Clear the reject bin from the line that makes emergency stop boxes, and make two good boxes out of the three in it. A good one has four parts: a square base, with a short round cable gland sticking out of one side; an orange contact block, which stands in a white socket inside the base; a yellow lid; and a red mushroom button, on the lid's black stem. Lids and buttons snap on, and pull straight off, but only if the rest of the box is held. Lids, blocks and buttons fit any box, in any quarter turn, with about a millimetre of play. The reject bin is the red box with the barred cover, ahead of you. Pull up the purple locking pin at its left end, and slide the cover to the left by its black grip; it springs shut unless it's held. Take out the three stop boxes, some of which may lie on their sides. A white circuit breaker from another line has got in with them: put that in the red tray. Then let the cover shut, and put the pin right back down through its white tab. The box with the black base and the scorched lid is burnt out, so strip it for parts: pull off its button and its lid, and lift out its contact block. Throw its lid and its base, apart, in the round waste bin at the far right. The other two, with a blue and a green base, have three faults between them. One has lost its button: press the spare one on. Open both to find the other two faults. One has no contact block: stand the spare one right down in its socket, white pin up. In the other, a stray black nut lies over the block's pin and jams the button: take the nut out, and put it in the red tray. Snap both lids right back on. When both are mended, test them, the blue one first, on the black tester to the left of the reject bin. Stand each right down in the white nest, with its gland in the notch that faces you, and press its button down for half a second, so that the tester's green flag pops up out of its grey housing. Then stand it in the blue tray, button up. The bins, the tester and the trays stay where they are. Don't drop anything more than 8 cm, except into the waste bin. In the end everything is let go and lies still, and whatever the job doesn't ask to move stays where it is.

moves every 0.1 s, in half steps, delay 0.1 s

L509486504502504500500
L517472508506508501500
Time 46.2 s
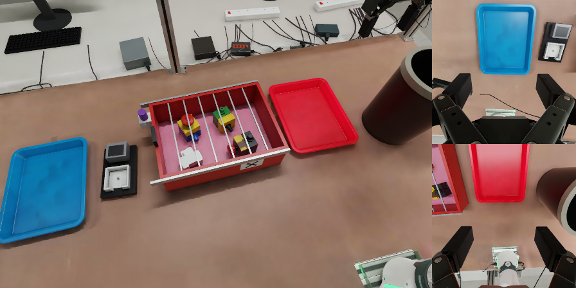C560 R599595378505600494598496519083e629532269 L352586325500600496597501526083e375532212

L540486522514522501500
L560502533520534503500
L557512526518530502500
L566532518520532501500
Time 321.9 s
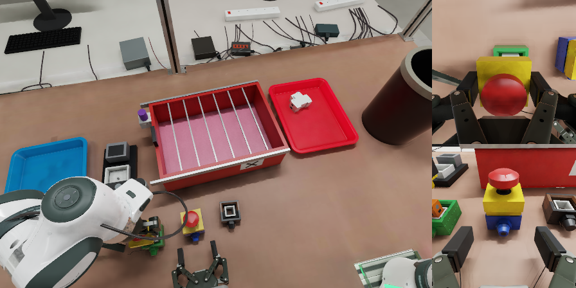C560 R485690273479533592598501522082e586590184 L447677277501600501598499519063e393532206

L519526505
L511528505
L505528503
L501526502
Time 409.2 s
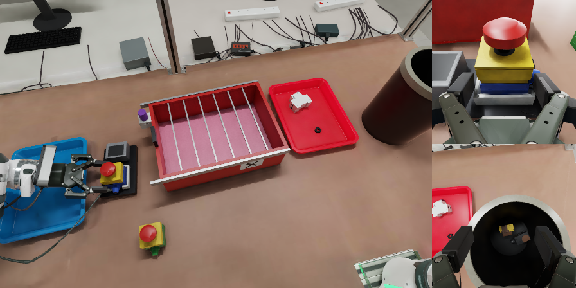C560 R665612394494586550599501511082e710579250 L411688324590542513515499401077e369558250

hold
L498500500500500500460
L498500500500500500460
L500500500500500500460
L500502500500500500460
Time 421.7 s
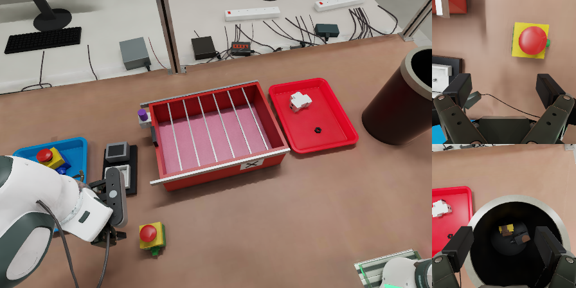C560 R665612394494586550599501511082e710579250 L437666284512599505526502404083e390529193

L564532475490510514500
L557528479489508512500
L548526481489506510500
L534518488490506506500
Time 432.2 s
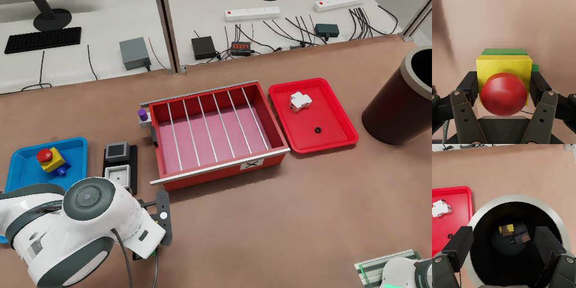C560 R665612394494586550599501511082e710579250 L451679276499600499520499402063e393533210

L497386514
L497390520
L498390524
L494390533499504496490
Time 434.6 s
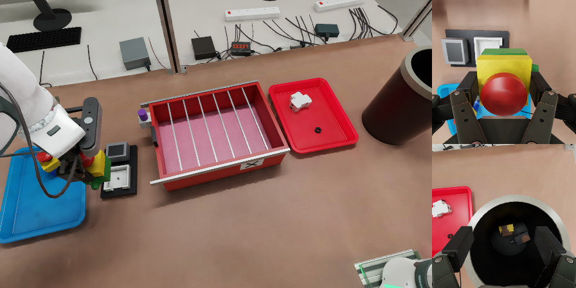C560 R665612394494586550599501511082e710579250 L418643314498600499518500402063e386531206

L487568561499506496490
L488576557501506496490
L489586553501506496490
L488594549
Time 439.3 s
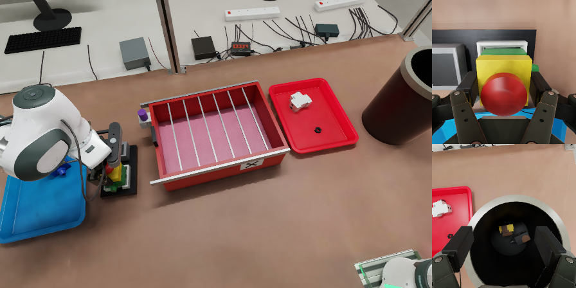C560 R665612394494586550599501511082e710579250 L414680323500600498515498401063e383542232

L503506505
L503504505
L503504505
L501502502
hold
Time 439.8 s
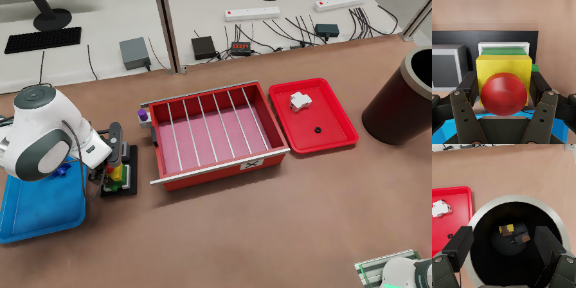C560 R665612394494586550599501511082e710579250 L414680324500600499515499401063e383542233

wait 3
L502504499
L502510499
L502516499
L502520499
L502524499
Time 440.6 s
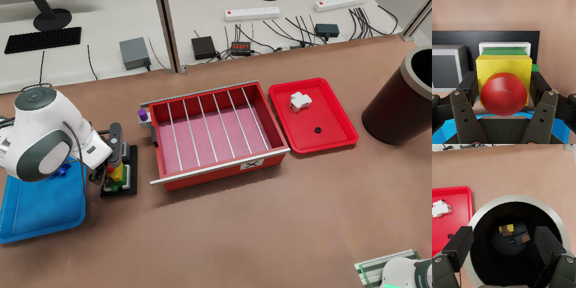C560 R665612394494586550599501511082e710579250 L414681324500600499516499401063e383542233

L502524499
L502522499
L502516499
L502510499
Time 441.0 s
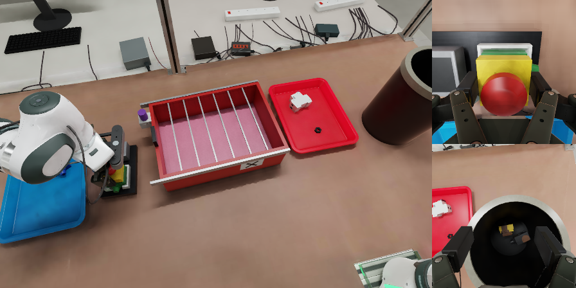C560 R665612394494586550599501511082e710579250 L414684324500600499516499401063e383543235

L500510498
L500510498
L500510498
L500510498
L500510498
L500510498
L500504498
L500500498
L500500498500500500520
L500500498500500500520
L500500498500500500520
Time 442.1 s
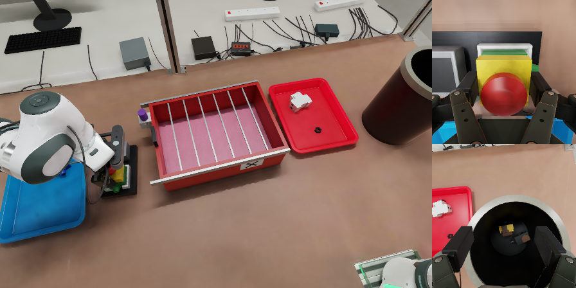C560 R665612394494586550599501511082e710579250 L414684324500600499516499401066e383543235

L499502496500500500514
L496502493
L494502492
L494502492
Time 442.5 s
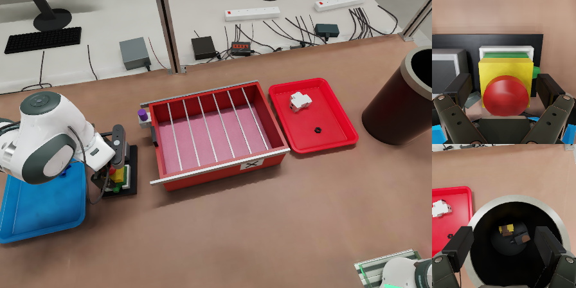C560 R665612394494586550599501511082e710579250 L415684325501600500515500401083e384543235

L496502493
L498502491
L499502494
L499500496
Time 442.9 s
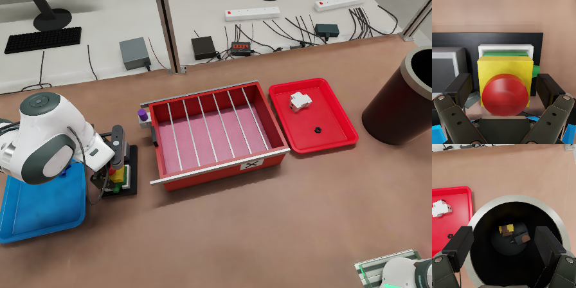C560 R665612394494586550599501511082e710579250 L415684325500600500516500401083e384543235

hold
L500486498
L500472498
L499450498
L499430498
L500414498
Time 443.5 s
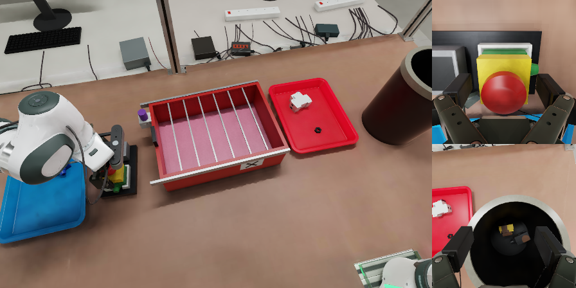C560 R665612394494586550599501511082e710579250 L414682324500600500516500401083e384542233

L505408497
L509416498
L511428499
L511452499
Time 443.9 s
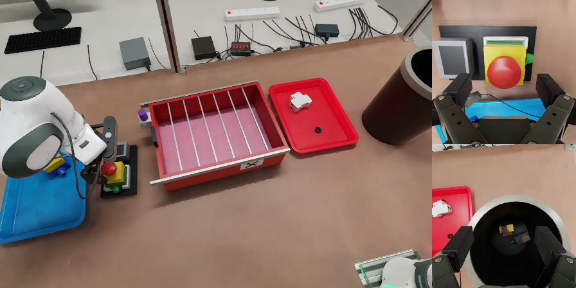C560 R665612394494586550599501511082e710579250 L413671324498600501517501401083e384539227

L510472500497502495500
L512486501497502495500
L512492501496502493500
L514492501498502493460
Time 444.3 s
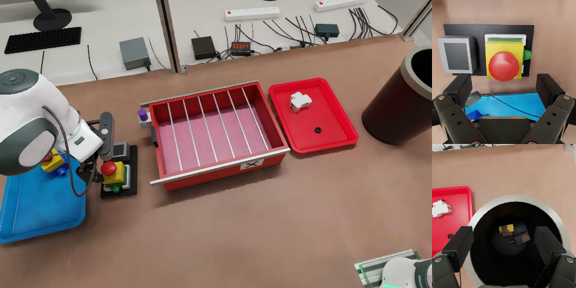C560 R665612394494586550599501511082e710579250 L413667324497600501517501401083e384537225

L514492501498502493460
L509492504497502495460
L505494503499502498460
L501496504499502498460
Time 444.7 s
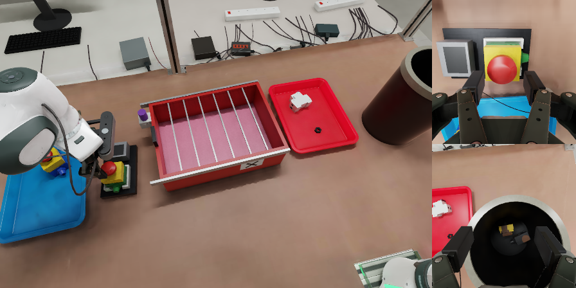C560 R665612394494586550599501511082e710579250 L414667324499600500516500401047e384537224

L499500504500500500460
L500502502500500500474
L500502500500500500488
hold
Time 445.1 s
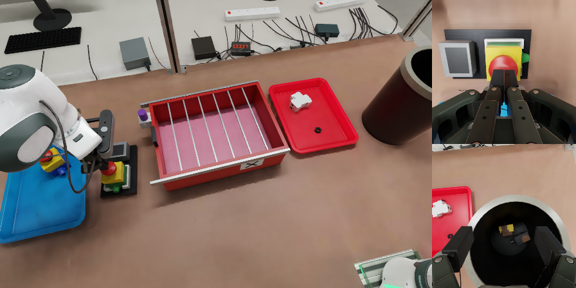C560 R665612394494586550599501511082e710579250 L414666324500600500516500401000e384537225

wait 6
L500510500
L500516500
L500524502
L500526502
L499526506
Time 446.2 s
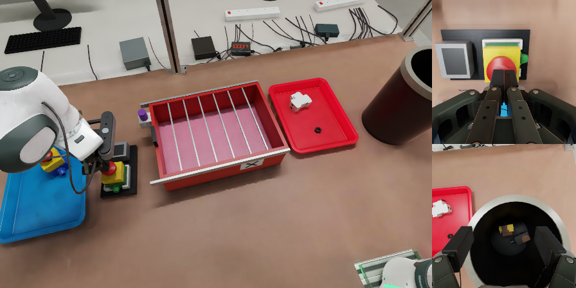C560 R665612394494586550599501511082e710579250 L414668323500600498516498401000e384538225

L498524508
L498524508
L496518507
L496514507
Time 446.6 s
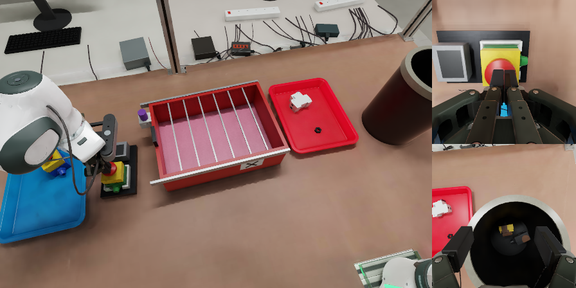C560 R665612394494586550599501511082e710579250 L415670323501600498516497401000e384538227

L496514507
L496514507
L496514507
L496516507
L495516505
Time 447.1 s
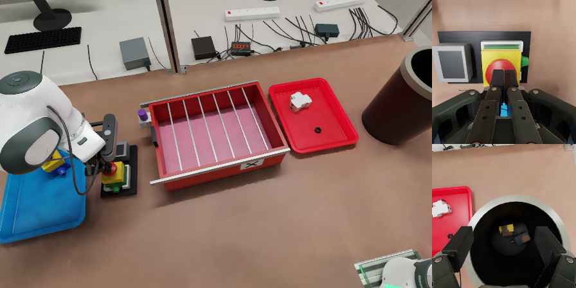C560 R665612394494586550599501511082e710579250 L415671324501600498516498401000e384539227

L495516503
L494514499
L497512497
L497514497
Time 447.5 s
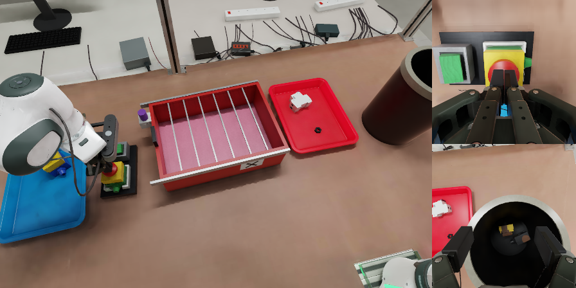C560 R665612394494586550599501511082e710579250 L415672324501600499515499401000e384539228

L497514497
L497516497
L497516497
L497516497
L497516497
L497516495
L497516495
L497516495
L497516495
L495516495
L497516495
L495516495
L495516495
L495516495
L495502495
L497488495
L495476495
L495462495
L495464495500498492540
L495468495502498482540
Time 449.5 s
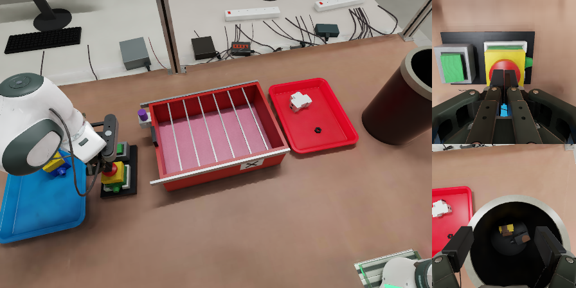C560 R665612394494586550599501511082e710579250 L415671325501600500515500401001e384539228

L494476492504498466540
L490484489507500456540
L488490483508500452540
L489490477508500450540
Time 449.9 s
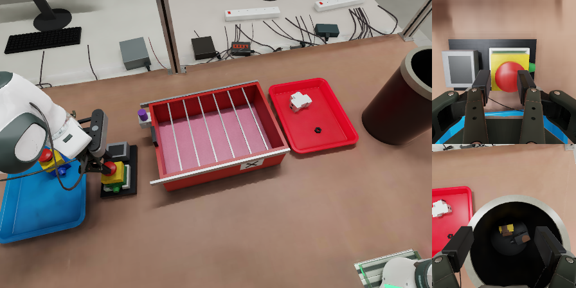C560 R665612394494586550599501511082e710579250 L414671327518598502516499401042e381538227

L496488476508500450536
L500484482510500451525
L503482486510500451513
L507484489510500449500
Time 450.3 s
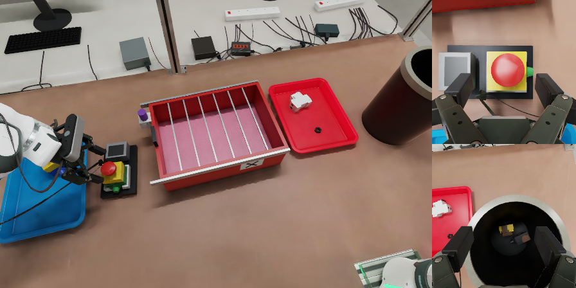C560 R665612394494586550599501511082e710579250 L412672325542590506516499401082e376538227

L510486492509502447500
L514486495509502445500
L515486499509502445500
L515484506510502443500
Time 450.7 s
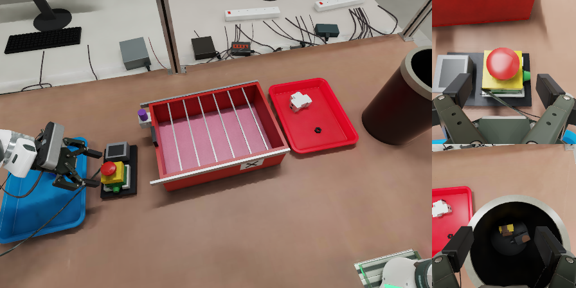C560 R665612394494586550599501511082e710579250 L410674323563577509516498401083e371540229

L518480513512502441500
L518478521513500439500
L516474527514500444500
L514474528512500450500
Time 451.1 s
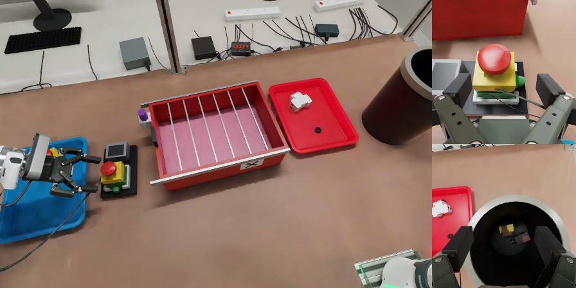C560 R665612394494586550599501511082e710579250 L410676320580559510515497401083e362545234

L515470531511498464500
L515466531510498476500e467520510
L518460529510498484500e484506500
L518454527509498488500
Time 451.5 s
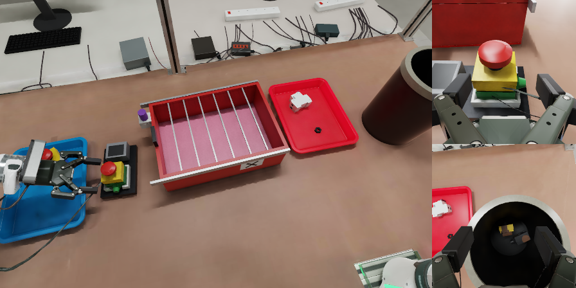C560 R665612394494586550599501511082e710579250 L409678320588547511515496401083e355550238

L515468524509500490500
L511484521508500492500
L510508517506498491500
L509524515506498493500
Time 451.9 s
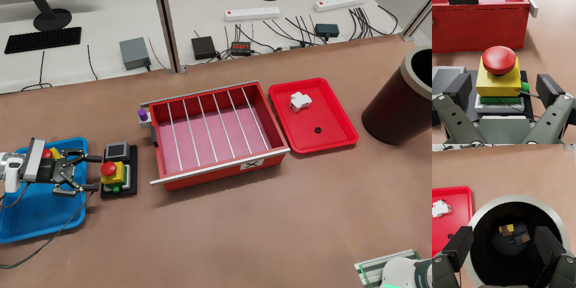C560 R665612394494586550599501511082e710579250 L410677322588545512514498401083e354551239

L506522516506498493500
L504524517505498495500
L503522519505498495500
L502518519505498495500
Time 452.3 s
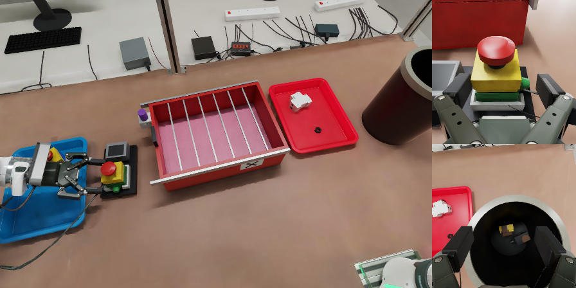C560 R665612394494586550599501511082e710579250 L411682321589544512514498401083e352555242

L502516519505498497494
L502514519505498497494
L502512517505498497494e482518508
L502508515e482516506
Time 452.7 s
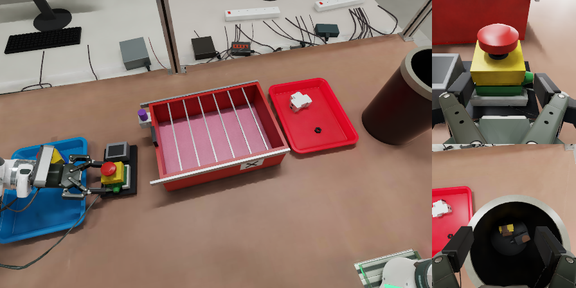C560 R665612394494586550599501511082e710579250 L411686322589543512514498401077e350558244

L502506515
L503504513
L501500513
L501498511
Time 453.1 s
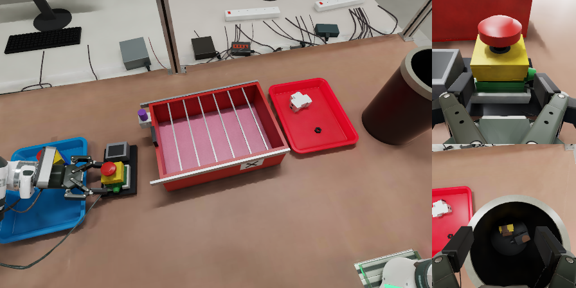C560 R665612394494586550599501511082e710579250 L411688322590543513515498401077e348560245

L501498511
L501498511
L501498511
L502498509
L502498509
L501498504
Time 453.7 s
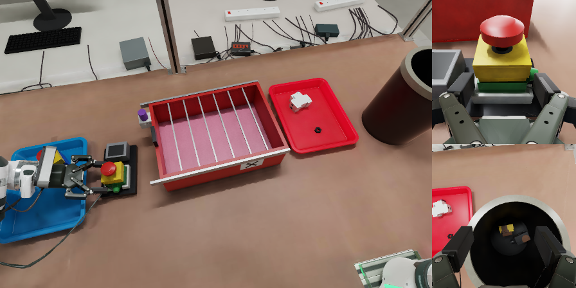C560 R665612394494586550599501511082e710579250 L411688323590542513515499401077e348560245

hold
hold
hold
hold
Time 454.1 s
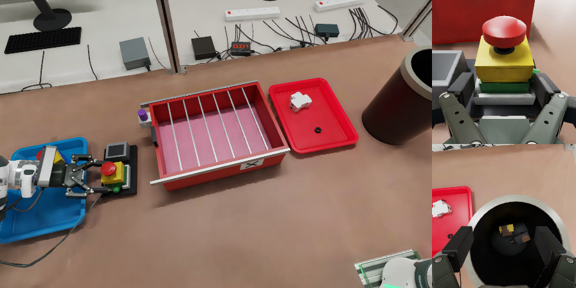C560 R665612394494586550599501511082e710579250 L411688324590542514515500401077e347561245

L500498500500500502460
L500500498500500502460
L500500498500500502460
L499504498500500502460
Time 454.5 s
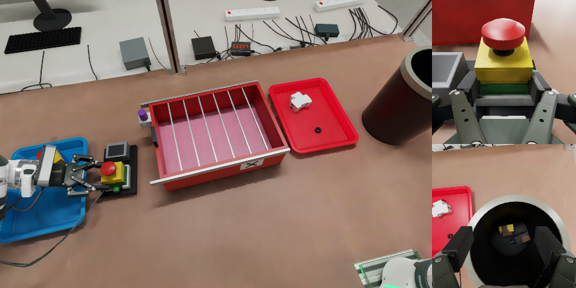C560 R665612394494586550599501511082e710579250 L412687324590541514515500401063e347560245

L499504498500500502460
L499504498500500502460
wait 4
L499496498
L499488498
L499476498
L499466498
L499454498
L499442498
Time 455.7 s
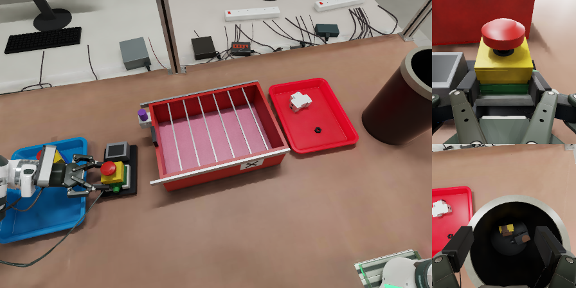C560 R665612394494586550599501511082e710579250 L412687324590542514515500401063e348560245

L499430498
L500422500
L500422500
L500424498
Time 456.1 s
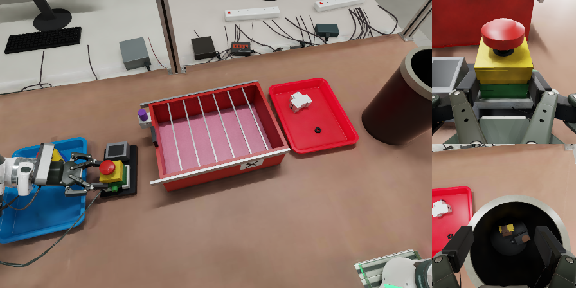C560 R665612394494586550599501511082e710579250 L411684324589544513514501401063e349557243

L499414498e511454455
L501406494498498493490e514450450
L484400480496498493490
L465402465496500493490
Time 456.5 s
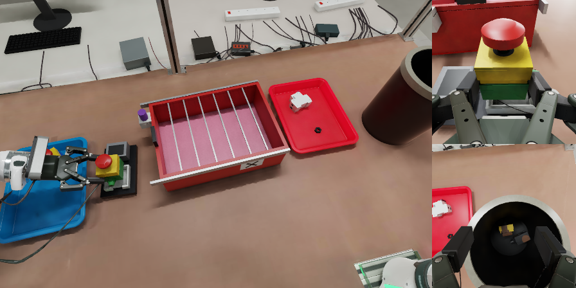C560 R665612394494586550599501511082e710579250 L410677326588545515516502401063e350553239

L444418453496500493490
L428436447496498493490
L421456445496498493490
L421470445496498493490
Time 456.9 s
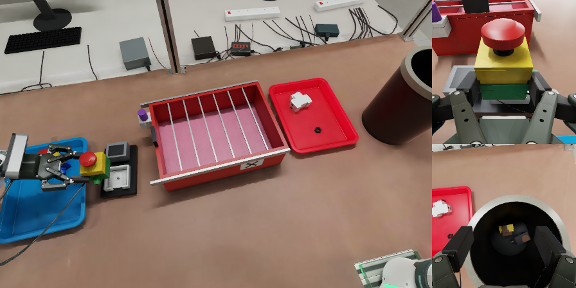C560 R665612394494586550599501511082e710579250 L401671323588545517517502402063e350549234

L422478448496498493490
L426480451498500491490
L428484451500500492490
L429486454500500490490
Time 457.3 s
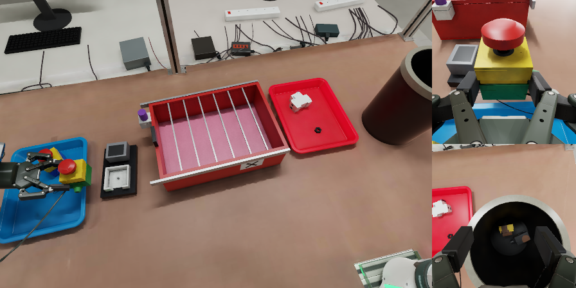C560 R665612394494586550599501511082e710579250 L387673318587546518520500402063e346548230

L429494456500500490490
L430500458500500490490
L456496471501500488490
L456502477503502488490
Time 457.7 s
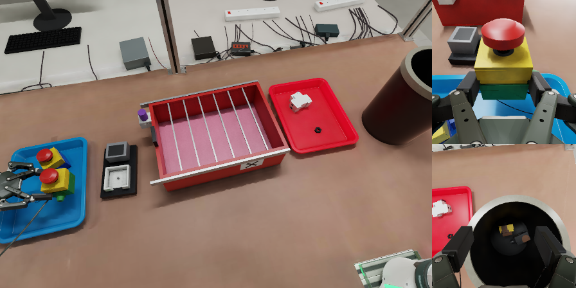C560 R665612394494586550599501511082e710579250 L374676312586547519522500403063e343549228

L453508480503502488490
L460504486503502488490
L460514488503500486490e449536498
L466518489503502486490e445542499
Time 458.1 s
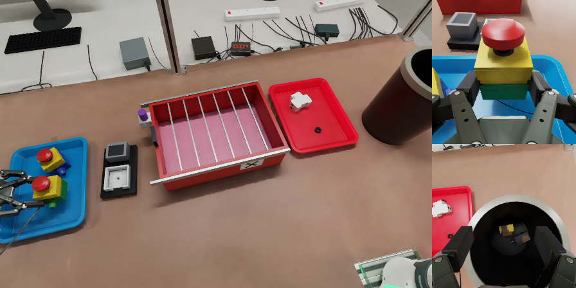C560 R665612394494586550599501511082e710579250 L366681308586548520523500403063e338552228

L469522492503502486490
L480510499503500486490
L490510506503500488490
L498508508502502490490
